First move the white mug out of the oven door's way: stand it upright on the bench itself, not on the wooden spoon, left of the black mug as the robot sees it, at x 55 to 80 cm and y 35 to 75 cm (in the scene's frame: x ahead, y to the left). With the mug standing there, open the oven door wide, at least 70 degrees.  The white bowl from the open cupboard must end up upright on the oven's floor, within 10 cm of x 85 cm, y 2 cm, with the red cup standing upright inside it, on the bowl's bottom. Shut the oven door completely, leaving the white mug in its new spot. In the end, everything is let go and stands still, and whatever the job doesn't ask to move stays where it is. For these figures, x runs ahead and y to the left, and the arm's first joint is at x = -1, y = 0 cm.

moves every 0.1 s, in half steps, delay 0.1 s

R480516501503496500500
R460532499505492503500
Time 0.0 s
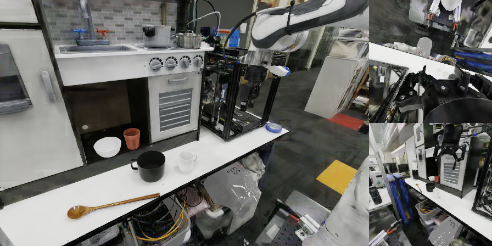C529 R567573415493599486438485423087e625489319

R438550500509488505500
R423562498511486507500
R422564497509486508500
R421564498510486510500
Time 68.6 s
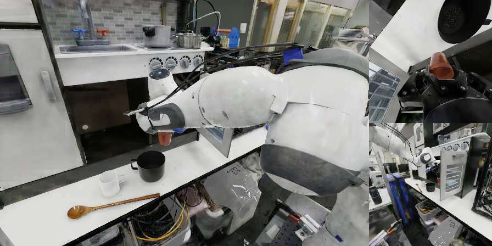C529 R482611432500591541400499501072e550526311

R531488477492498494490
R529492481495498494490
R524490482498498494490
R520488483
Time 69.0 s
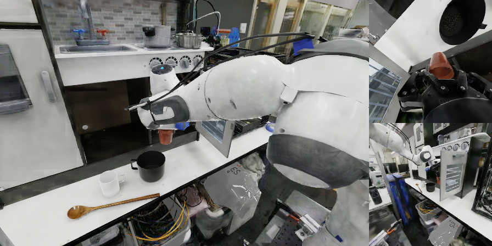C529 R484610430500592539400500499072e552523311

R515486487
R509488492
R506492498
hold
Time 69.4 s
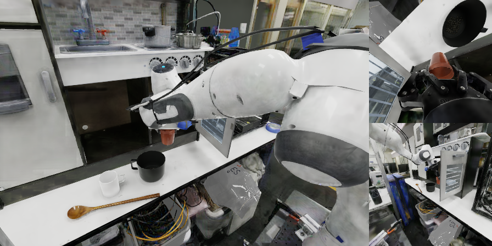C529 R486609428501593538400502499072e554521310

hold
R497502503
R497502503
R495502504
R495502504
R497502505
R497502505
R497502505
R497502505
R471500490500490500490
R444498476500478500490
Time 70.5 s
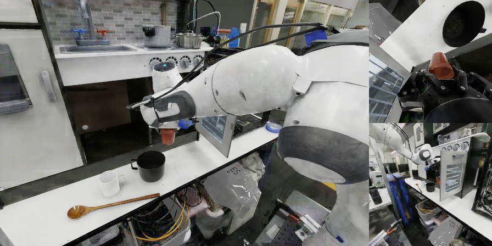C529 R486608428501593537400501499072e555520310

R435498471500476500490
R424496464500472500490
R420494465501468502490
R413492463501464502490
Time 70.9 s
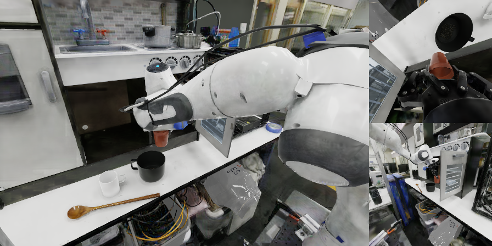C529 R478608423497593537401502487072e554521309

R434494477501474502490
R433494478500472503490
R427492477500470503490
R417492472500466503490
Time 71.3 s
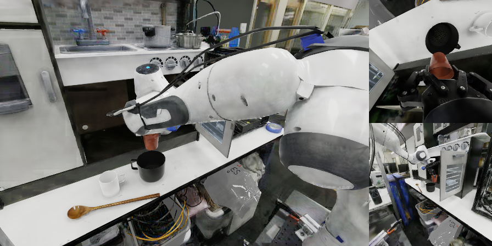C529 R467608416492593537404503473072e554521309

R434492479498474504490
R428494482498472504490
R420496485497468503490
R413498486498466501490
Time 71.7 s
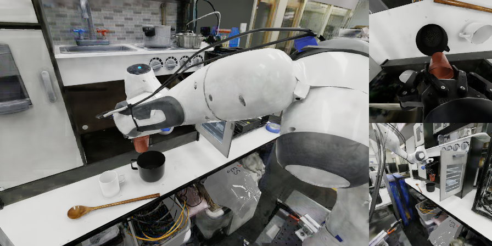C529 R457607411487593535409503459072e553522311

R409504503498458501490
R410512520498452501490
R419526546498448501490
R429532561498450501490
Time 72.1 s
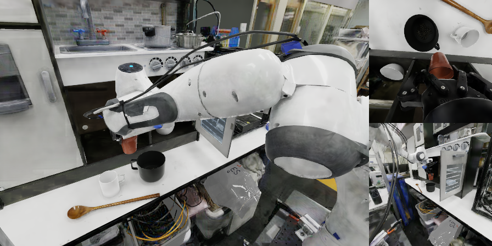C529 R445607410480593531420502441072e551525318

R445530556500462503490
R451532548500470503490
R456532534498476504490
R458534524497480503490
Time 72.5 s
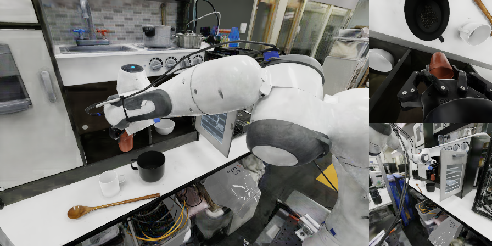C529 R439611418475593527432503426072e548529328

R463532521497484503490
R471528519497488503490
R477528513497492503490
R481526508494496502490
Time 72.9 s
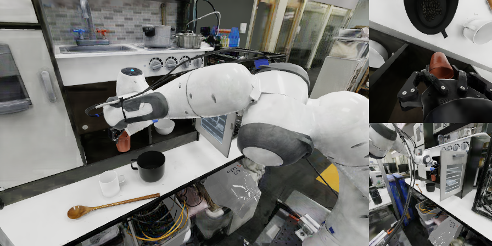C529 R435614421473593526438504422072e546534332

R484528506494498502490
R485528504494498502490
R488530505
R490524503
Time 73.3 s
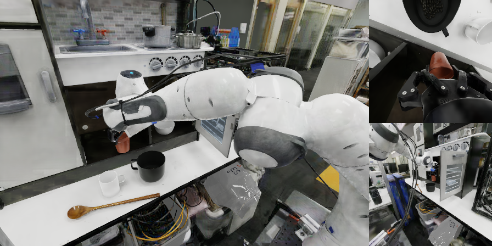C529 R434616421473593525439504421072e545536333

R491518502
R491514502
R491510502495498504490
R491510502495498504490
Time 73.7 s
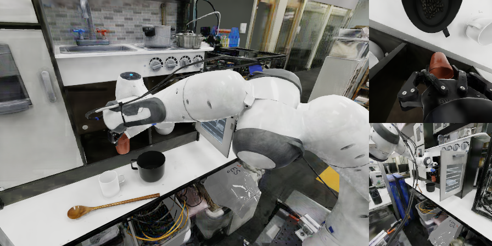C529 R434618422473593525439504421072e545537334

R493510501495498504490
R494510502
R497510503
R498510501
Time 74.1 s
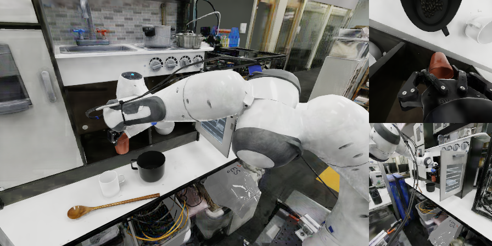C529 R433618422471593524439502421072e545537335

R499510498
R500510497
R502510496
R503510497
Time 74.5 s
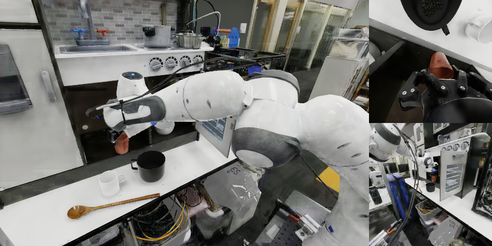C529 R433618422471593523440501420072e545538335

R503508497
R503508497
R503508497
R503508497
R503508497499502498515
R503508497499502498515
R503508497499502498515
R502504499500502500511
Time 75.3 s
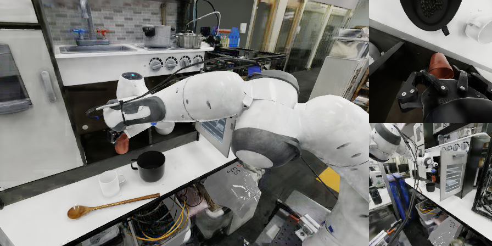C529 R433619422472593523440501420081e545538335

R500490503
R498478504
R497476505
R500480503
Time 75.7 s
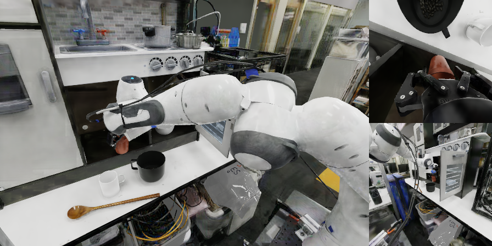C529 R433621422472593523440501420087e544539335

R503484503
R503490500
R504496499
R506502498
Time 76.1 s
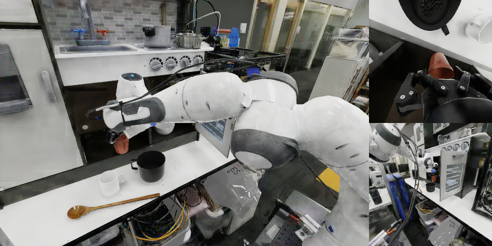C529 R432619422471593523439501421087e544538335

R509500495508500509500
R512496495517498520500
R515494487523498528500
R521494475525494531500
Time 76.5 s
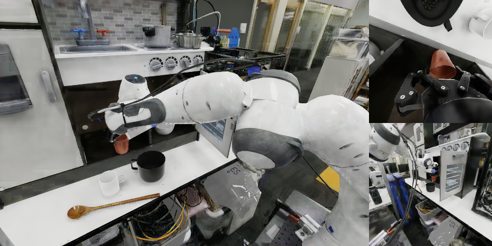C529 R432618425465589529438501422087e545537334

R526494468524494532500
R530492467524494532500
R531488472523494531500
R532484476525494531500
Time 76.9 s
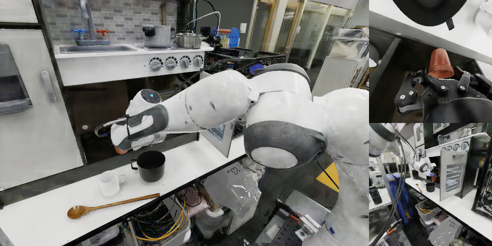C529 R432617423449576541438500422087e547531330

R529482481525494531500
R526476491525494531500
R521474501519494523500e555482633
R518474509514496514500e543490599
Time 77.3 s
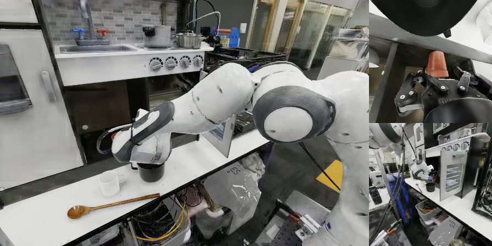C529 R435617419438562548439500421087e551527338

R513482510508496506500
R511494507
R506498501
R506502501
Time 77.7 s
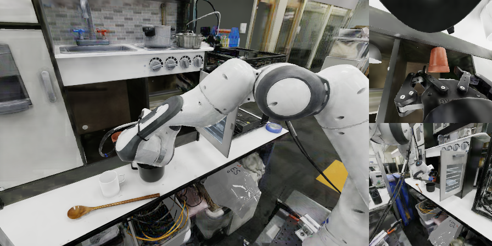C529 R436614419434556550439500421087e555527349

R507506505
R509506508
R508504509
R505502506
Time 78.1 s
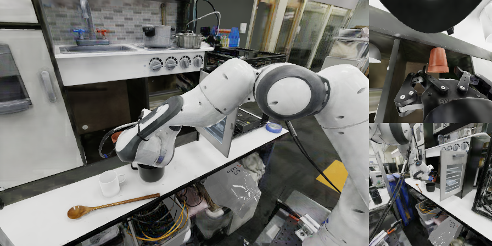C529 R436614419434557550440501420087e556526349

hold
hold
R497500497
hold
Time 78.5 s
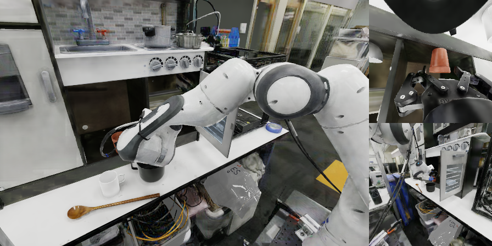C529 R437614420435557550440501420087e556526350

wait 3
R488506507
R479510515
R474510516
R471514521
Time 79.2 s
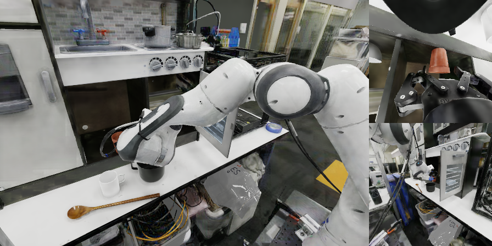C529 R437614420434557549441501420087e556527350

R465518521
R464524519
R464526516
R464526516
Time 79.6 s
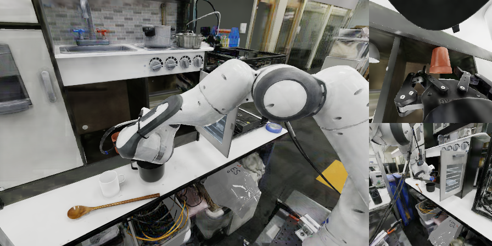C529 R435615422434558549441501419087e555528349

R469522515
R469518515
R470516514
R473514512
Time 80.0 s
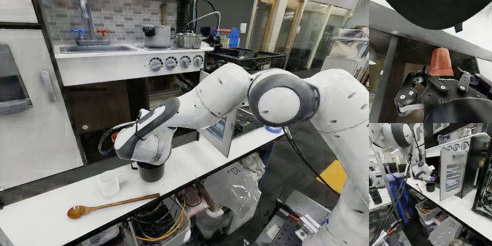C529 R433617423434558549441501419087e553530349

R476514509
R478512508
R479512507
R479512507501502502460
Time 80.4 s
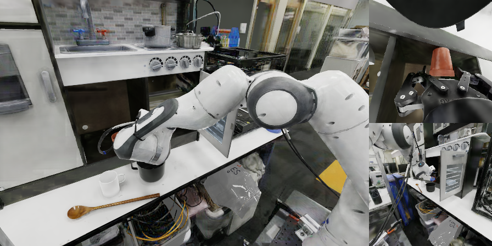C529 R432617424434558549441501419087e552532349

R481512505501502502460
R481508505503502503460
R485502504503500503460
R491500505501500502460
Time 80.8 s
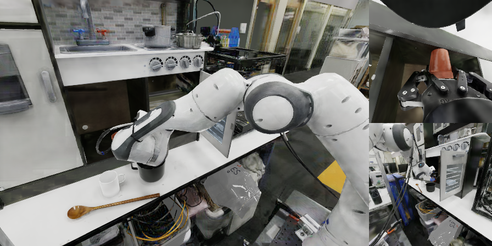C529 R431619424434557549440501420071e551534349

R498500504501500502460e495502494
R501502502500500500460
hold
R506502495
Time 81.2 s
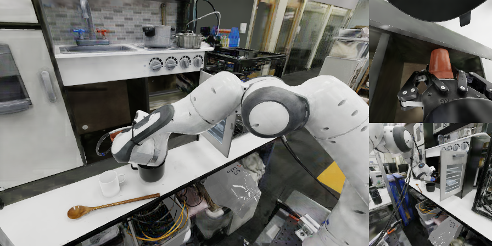C529 R429619426434556550440501420071e550535348

R508502494
R509502492
R509502492
R509502492
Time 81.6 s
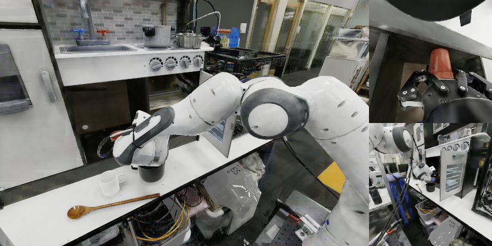C529 R429619426434556550440501420071e550535348

R508502494
R506502495
R505502496
hold
